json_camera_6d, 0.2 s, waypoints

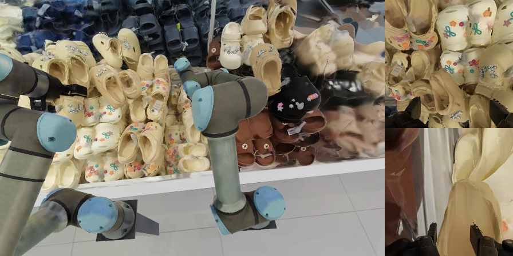R 64 -160 1199, 37 47 81, -93 17 32, 46. L -422 -116 700, -3 2 100, -100 4 -3, 88. Camera 1891, -1 -50 -87
{"right": {"position": [0.064, -0.160, 1.199], "rotation": [-0.009, 0.868, -0.497, -0.931, 0.175, 0.322], "gripper": 0.046}, "left": {"position": [-0.422, -0.116, 0.700], "rotation": [0.042, 0.999, -0.015, -0.999, 0.042, -0.033], "gripper": 0.088}}

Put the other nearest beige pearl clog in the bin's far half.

{"right": {"position": [0.059, -0.166, 1.189], "rotation": [-0.009, 0.868, -0.497, -0.931, 0.175, 0.322], "gripper": 0.046}, "left": {"position": [-0.422, -0.116, 0.700], "rotation": [0.042, 0.999, -0.015, -0.999, 0.042, -0.033], "gripper": 0.088}}
